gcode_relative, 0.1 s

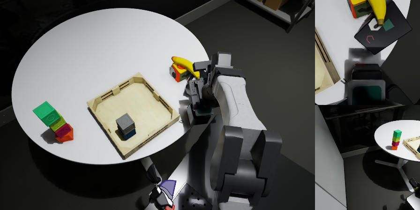R 275 -394 112, 31 -24 -92, -63 -78 -1, 67. Camera 160 12 767, 33 -39 -86, -75 -66 1

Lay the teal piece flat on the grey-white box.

G91 G1 X0.2 Y0.3 Z-0.6 A0.1 B0.1 C0.0 S60.5
